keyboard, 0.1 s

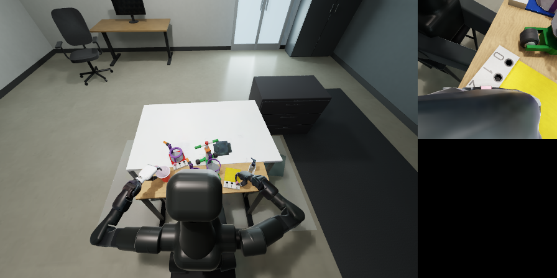R 196 1105 490, -57 77 -28, -45 0 89, 13, tips -53 96 164, -57 129 176, -50 91 113, -69 94 108, -86 95 101. L -338 1004 508, 18 96 23, 45 -29 84, 45, tips -5 112 152, -4 179 160, 16 107 102, 27 112 103, 43 113 105. Camera 1141, 0 78 63, 100 0 0

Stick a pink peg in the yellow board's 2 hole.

R> f4 x9 L> z4
